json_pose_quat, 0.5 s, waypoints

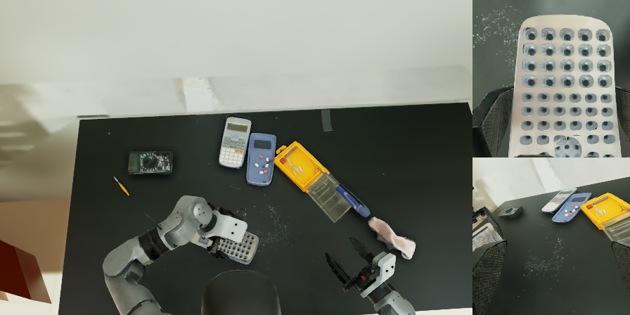R 191 -236 154, 84 53 -13, 45 -80 -40, 82. L 226 8 93, -23 -51 -83, -92 39 2, 76. Camera 12 22 1060, 41 -3 -91, -3 -100 2
{"right": {"position": [0.191, -0.236, 0.154], "rotation": [0.309, -0.748, -0.056, -0.584], "gripper": 0.082}, "left": {"position": [0.226, 0.008, 0.093], "rotation": [0.250, 0.529, -0.796, 0.157], "gripper": 0.076}}

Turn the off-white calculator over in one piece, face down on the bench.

{"right": {"position": [0.205, -0.142, 0.119], "rotation": [0.569, -0.696, 0.112, -0.423]}, "left": {"rotation": [0.250, 0.529, -0.795, 0.156], "gripper": 0.035}}
